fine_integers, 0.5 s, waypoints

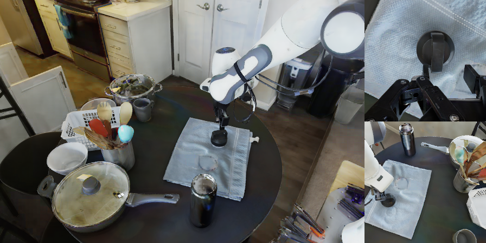R 606 -164 140, -3 -5 -100, -79 61 -1, 51. Camera 212 541 832, 50 -57 -65, -76 -65 -1
60604,-16448,13986,13718,-27750,484,5117

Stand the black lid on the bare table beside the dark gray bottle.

61457,-18354,12786,13812,-27355,581,5157
